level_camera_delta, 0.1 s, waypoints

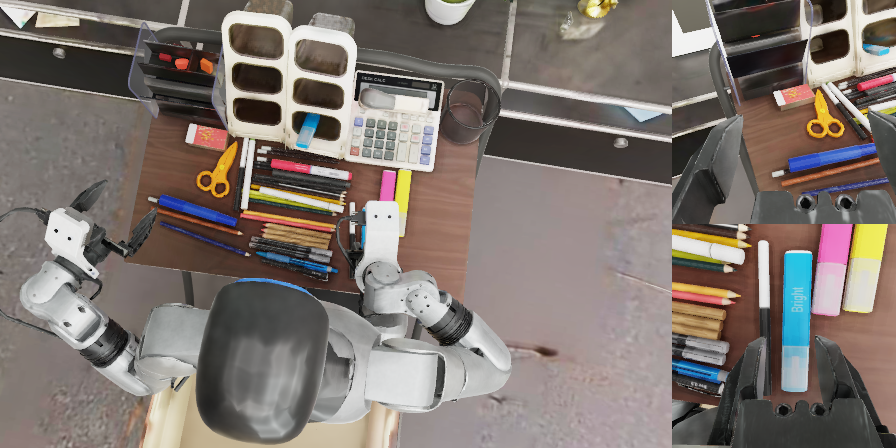R 64 963 126, -7 87 49, 100 9 -1, 34. L -300 844 179, 48 28 84, 87 -3 -49, 84. Camera 1014, 1 99 17, 100 -1 0

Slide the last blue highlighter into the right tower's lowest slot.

R501501496499501499499 L500500500
